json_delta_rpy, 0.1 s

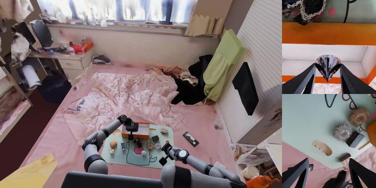R 343 -208 133, 39 16 -91, 53 77 37, 60. L 525 73 97, 25 -1 -97, 0 100 -1, 36. Camera -122 -30 1197, 71 4 -71, 7 -100 2

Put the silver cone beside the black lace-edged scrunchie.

{"right": {"grip": 0.69}, "left": {"position": {"x": -24.1, "y": -0.5, "z": -0.1}, "rotation": {"roll": 0.3, "pitch": -1.1, "yaw": -0.2}, "grip": 0.34}}
